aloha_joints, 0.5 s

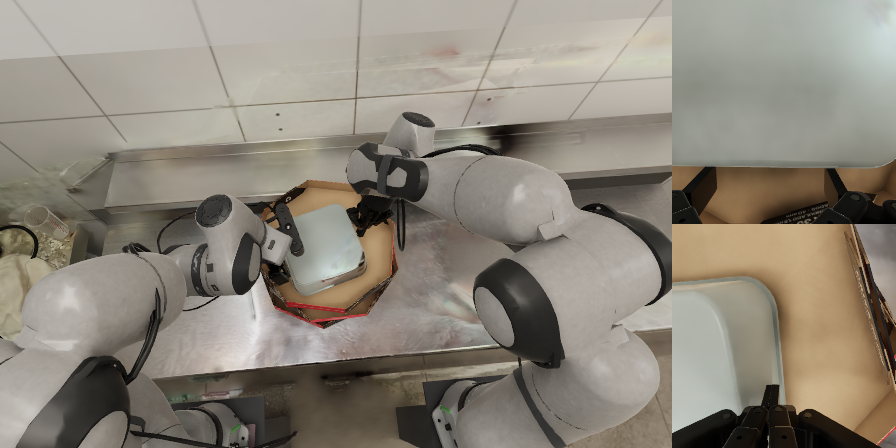R joints 18 11 -1 -129 28 127 -16, 444 -89 257, -26 31 -91, 18 -92 -36, 0. L joints -56 -7 33 -157 -18 159 66, 385 119 242, 5 -22 -97, -96 -27 1, 88. Camera 28 1 1213, 42 -3 -91, -8 -100 -1
[-0.980, -0.115, 0.575, -2.744, -0.316, 2.768, 1.155, 1.00, 0.316, 0.196, -0.014, -2.250, 0.490, 2.212, -0.284, 0.00]

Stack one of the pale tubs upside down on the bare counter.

[-0.879, -0.325, 0.446, -2.668, -0.090, 2.546, 0.901, 1.00, 0.348, 0.038, 0.021, -2.240, 0.464, 2.085, -0.166, 0.00]
